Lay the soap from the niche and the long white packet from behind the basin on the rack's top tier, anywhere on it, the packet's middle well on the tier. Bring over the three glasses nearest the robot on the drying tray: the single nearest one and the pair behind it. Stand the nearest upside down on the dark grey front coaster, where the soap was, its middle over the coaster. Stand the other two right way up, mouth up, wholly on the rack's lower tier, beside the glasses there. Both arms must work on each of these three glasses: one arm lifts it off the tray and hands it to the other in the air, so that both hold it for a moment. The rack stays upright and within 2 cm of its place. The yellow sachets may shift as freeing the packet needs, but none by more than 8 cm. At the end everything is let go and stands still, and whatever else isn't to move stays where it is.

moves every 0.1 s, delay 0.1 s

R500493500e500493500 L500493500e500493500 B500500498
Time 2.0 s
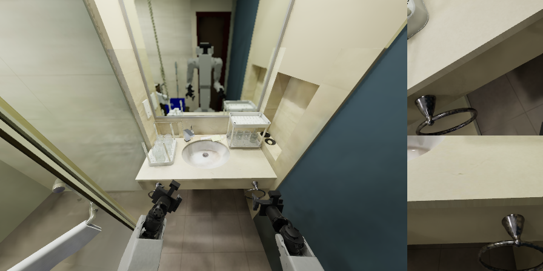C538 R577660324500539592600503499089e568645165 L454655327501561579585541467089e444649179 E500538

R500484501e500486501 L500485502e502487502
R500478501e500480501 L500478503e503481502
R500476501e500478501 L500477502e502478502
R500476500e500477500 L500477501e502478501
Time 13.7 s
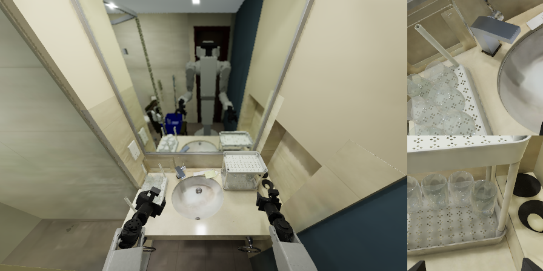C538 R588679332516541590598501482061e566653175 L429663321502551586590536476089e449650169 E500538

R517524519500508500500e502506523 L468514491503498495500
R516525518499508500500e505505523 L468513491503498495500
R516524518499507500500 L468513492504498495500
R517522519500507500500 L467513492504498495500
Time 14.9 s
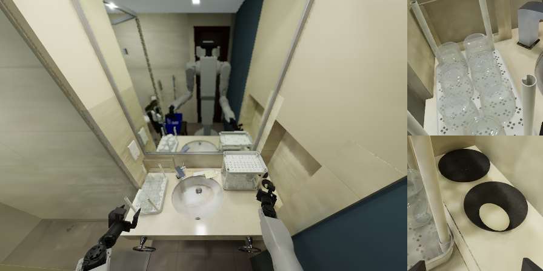C538 R610710351544543579587499451061e566658205 L395682313503535594597521489089e448650169 E500538

R514523520500507501500e509498532 L494532495504498495500
R510512512500504500500 L497533496504498495500
R505501506 L499534496504498495500
R501495502 L500536496504498495500e501502508
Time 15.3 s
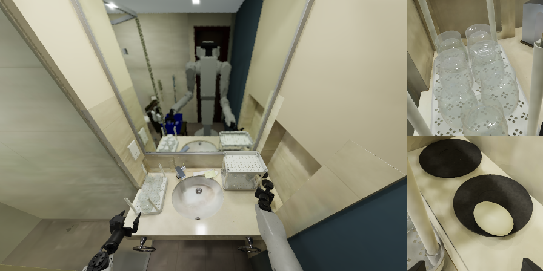C538 R613716357549543576584501446061e567659214 L393696310503529596599515493089e450651171 E500538

R500499499 L501536496504498495500e499502509
L500537496504498495500
Re509499498 L499533497504498495500
Re510499498 L500520500502499497500
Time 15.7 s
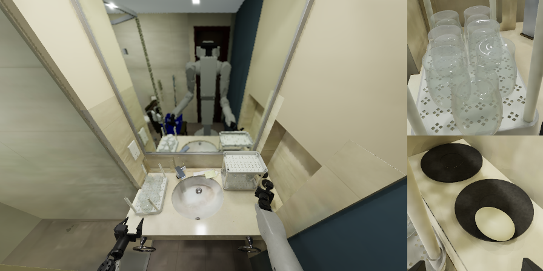C538 R613717357549544576584501445061e568659214 L393710308502523597600508496089e451653175 E500538

R502498500 L501516501502499498500
R501498500 L501515500503499498500
L500516500502499497500e495500507
L500512499e493499505
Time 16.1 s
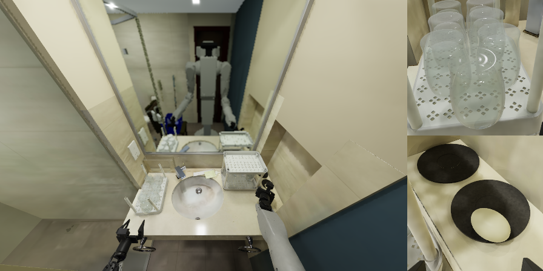C538 R614716357549543576584501445061e569659214 L393716307501520598600505498089e451654178 E500538

L501510499501500499500
L498507500
L498506501501500499500
L499504501502500499500
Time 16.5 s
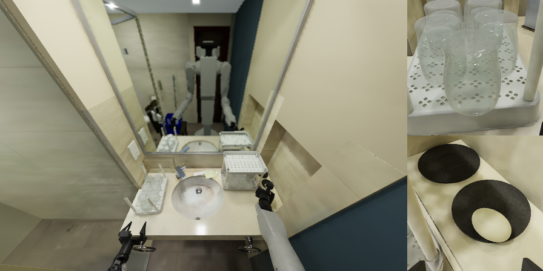C538 R613716357549543576584501445061e570659214 L394722307501519598600503499089e451654180 E500538

L499505501
Re507498499 L499505501501499499500
Re507498499 L499502501
R502498500 L499498502
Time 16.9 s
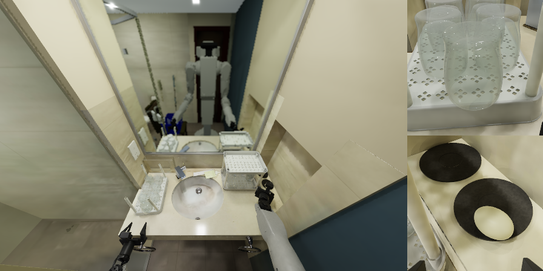C538 R613716357549543576584501445061e570659214 L394724306500518598600502499089e450655182 E500538

R502498500 L500498501
hold
hold
hold
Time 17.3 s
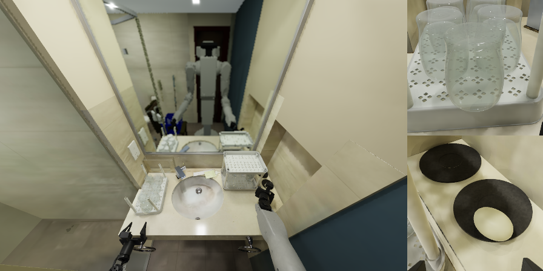C538 R613716357549543576584501445061e571658214 L393724307500518598600502500089e450655183 E500538

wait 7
R508504507 L501506513
R515510514 L502514526
R515511513 L502512528
R516506517 L502506530
R518508519 L499508527
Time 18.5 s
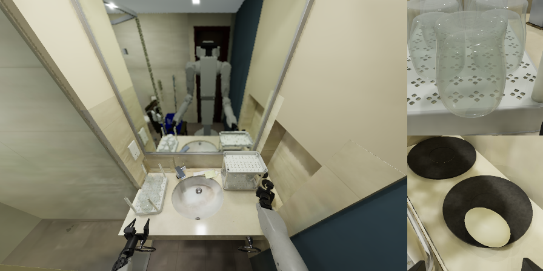C538 R617721360549544576584500446061e573658219 L394729314500517599600501500089e449656191 E500538

R519511518 L498510527
R518509516 L499506529
R514506513 L500500530
R511506511 L498499527
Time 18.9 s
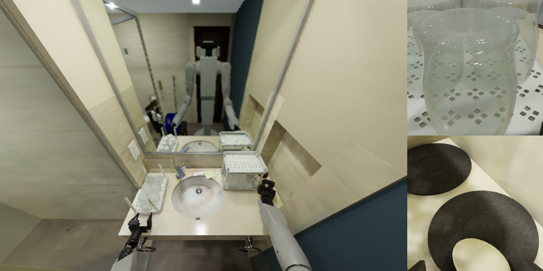C538 R624725366549543576584500446061e576657228 L394732324500518598600501500089e447658201 E500538

R507503507 L498500523
R503501503 L498501522
R501500500500500500460 L499499515
R500500499500500500460 L499497507
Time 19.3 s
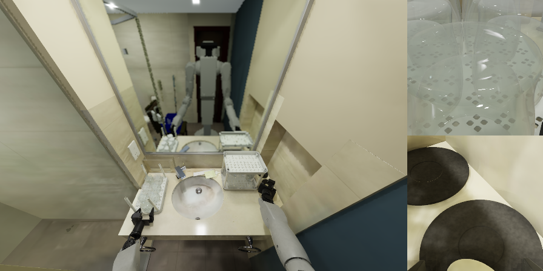C538 R626725369549543576584500446048e577656232 L394733334500517599600501500089e445658209 E500538

R500501499500500500470 L498498501
R501500499500500500482
R500500499500500500482
R500500499500500500482 L499500498
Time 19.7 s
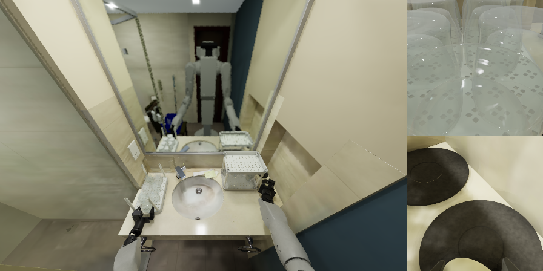C538 R626725369549542576584501446036e577656232 L394732335500516599600501500089e445658211 E500538

L500500499499500500468
L500500499499500500468
L500499499500500500482
L500499499500500500488
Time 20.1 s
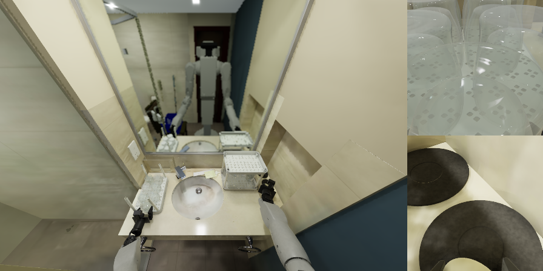C538 R626725369549542576584501446036e577656231 L394732335500516599600501500070e445658211 E500538

L500499499500500500488
L500499499500500500488
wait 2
R495486495
R489473489499500501490
R479462481 L500488498
R470464474500499500490 L499477497
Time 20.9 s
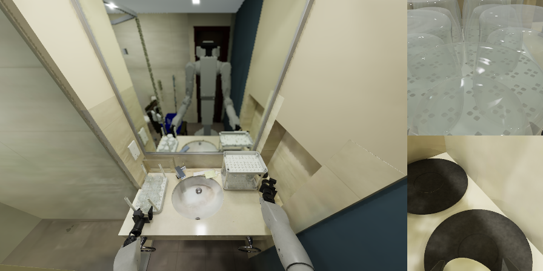C538 R625718367549543576584500445036e577657226 L394732335500517599600501500070e445658210 E500538

R468470473 L500475492
R470475476 L500477489
R475475479 L500481487
R483481487 L503486493
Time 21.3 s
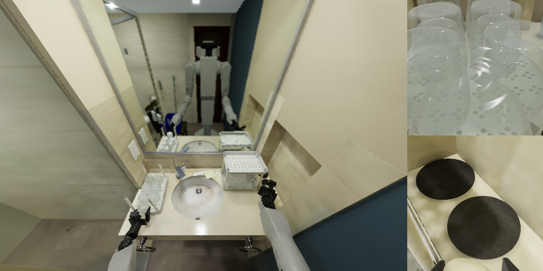C538 R615709356549544575584500445036e573658212 L393726330500519598600503499070e446658202 E500538

R481478491501498500490 L501487486
R478471492501497499490 L500484477
R476465491502496499490 L500480473
R476468496501493500490 L510486476501503500490
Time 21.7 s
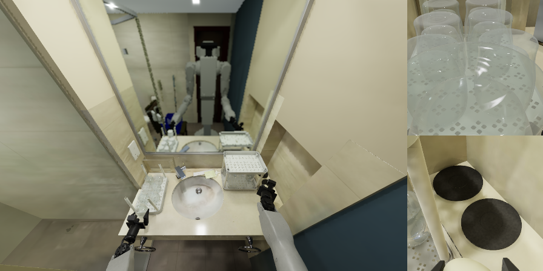C538 R609699353547543577585500447036e571659205 L393721324500518598600503499070e448657194 E500538

R478468501500491500490 L519490481501506499490
R478464507502490500490 L525487487501507499490
R481461511503490499490 L530486495502509500490
R482461512502490499490 L534485501502511501490
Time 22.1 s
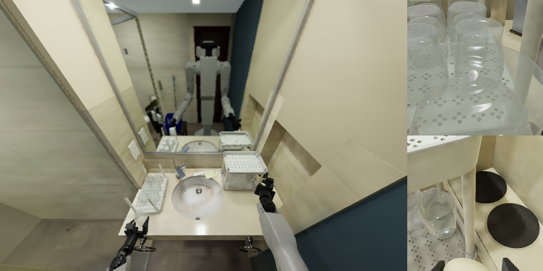C538 R599687353537543582591501459036e573658200 L402720313510520598599501490070e450655183 E500538

R481462512501490499490 L535487502502512501490
R485469511502493500490 L524488502502508500490
R487476520502495500490 L525489502502508500490
R487481529500495500490 L530489502502510500490
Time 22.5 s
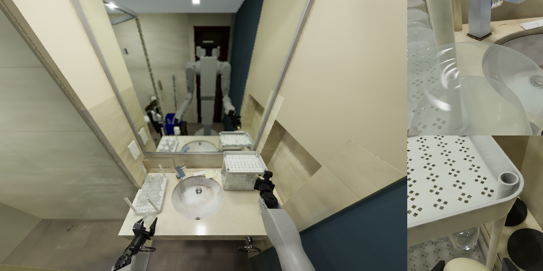C538 R595678357530542586594500467036e576658202 L414718313522519596597501478070e451654180 E500538

R484479536500495501490 L537487503502513501490
R491482525501497501490 L524489503502508501490
R494487525500497500490 L520489505502508500490
R494493530499497500490 L526489506502510500490
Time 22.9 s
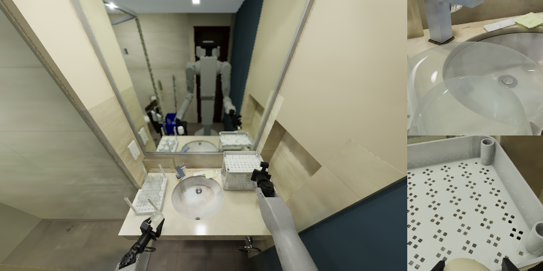C538 R591671368526542587596501471036e577658213 L426717313535519592593500464070e450654178 E500538

R494495536498496500490 L534489506502513501490
R498492540500497501490 L537489508502514501490
R503494541 L533490510502513500490
R506500539500498500490 L529489512502512500490
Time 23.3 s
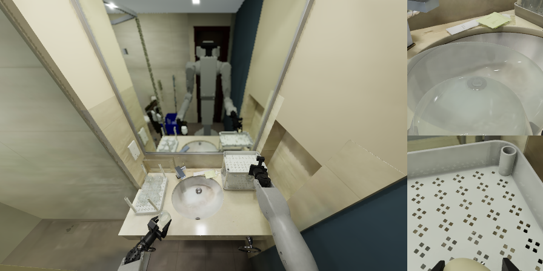C538 R591673382522545586597500475036e578657226 L442717313553520583584500446070e448654179 E500538

R502500526 L517489512502508500490
R503500526500499500490 L520491510502509500490
R503502530500499501490 L529493510501512500490
R503508531498498501490 L533492511501513500490
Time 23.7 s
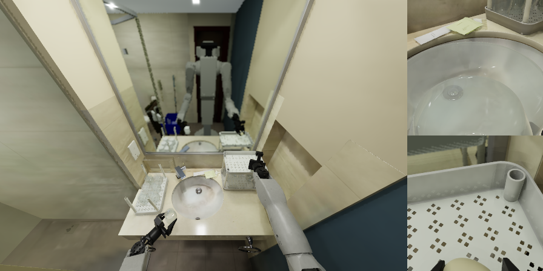C538 R593676391521546586597500476036e580654236 L450716314562520576578500437070e446654182 E500538

R502503527 L534490513502513500490
R502503521 L534490513502513500490
R500506515 L530491512502512500490
R499509512 L530490513502512500490
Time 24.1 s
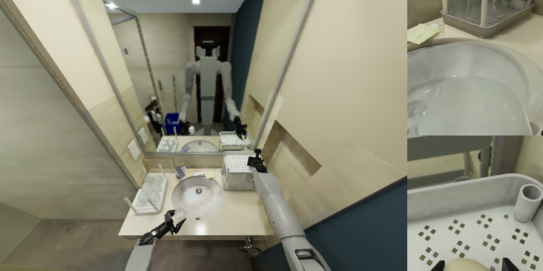C538 R595679401520547586597501477036e580652245 L465715316575520563564499423070e445655188 E500538

R499510510 L533491512502514500490
R498510509 L532491512502513500490
R496504506 L531491514502512500490
R496497504 L534491513502513500490
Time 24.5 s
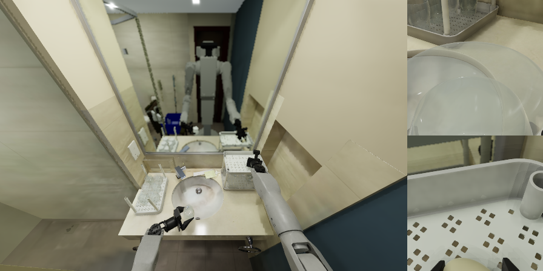C538 R596685404520547586597501477036e580650249 L480715318587520546547499412070e444657196 E500538

R496496502 L531491513502513500490
R496497501500499499523 L532489514502513499490
R497497501500499499523 L533489515502513499490
R498497501500499499519 L534490515502512499490
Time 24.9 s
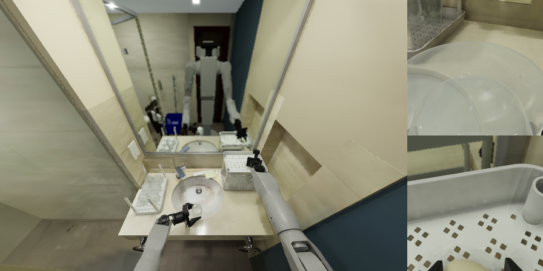C538 R595685404519547586597501478055e580650249 L493714320594520528529499404070e445658206 E500538

R499496501 L536489515502513499490
R499497500 L536490514502513499490
L535489514502512499490
R500491494 L536488514502512498490
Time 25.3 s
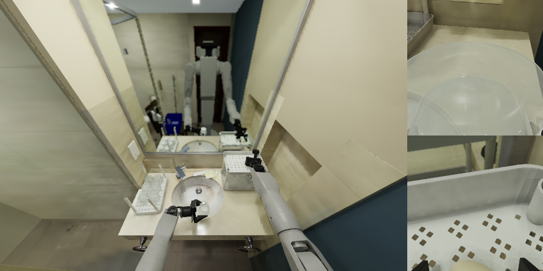C538 R594685404519547586598501478057e580650249 L504715322597520513513498401070e447658217 E500538

R500482488499501500500 L537489514502514499490
R501477487 L535489515503513499490
R499484480501500501500 L536487516503512499490
R498489474 L538487516502513498490
